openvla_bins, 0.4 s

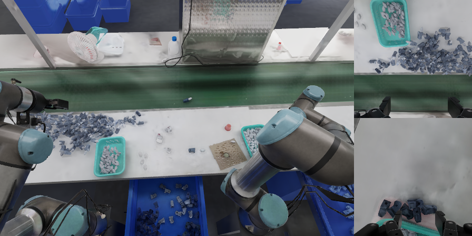R 578 62 1088, -2 55 84, 43 76 -49, 56. L -471 -42 761, -2 8 100, -100 3 -2, 87. Camera 1047, 1 -55 -84

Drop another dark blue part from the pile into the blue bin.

131 136 143 128 128 128 160 128 128 128 128 128 128 255
